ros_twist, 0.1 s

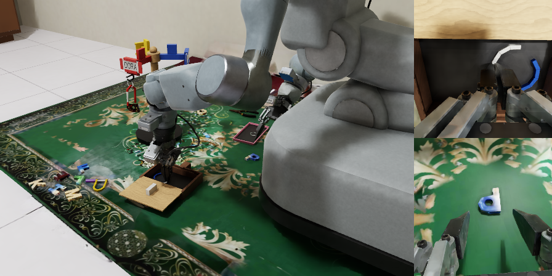R 165 -57 56, 12 70 -71, 99 -17 1, 52. L 314 260 15, 0 0 -100, 99 13 0, 4. Camera -365 993 696, 51 -71 -48, -81 -58 -1

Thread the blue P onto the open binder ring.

right_twist: {linear: {x: 0.010, y: 0.044, z: -0.066}, angular: {x: 0.00, y: 0.00, z: 0.00}}
right_gripper: {position: 0.052}
left_twist: {linear: {x: 0.000, y: 0.000, z: 0.000}, angular: {x: 0.00, y: 0.00, z: 0.00}}
left_gripper: {position: 0.000}
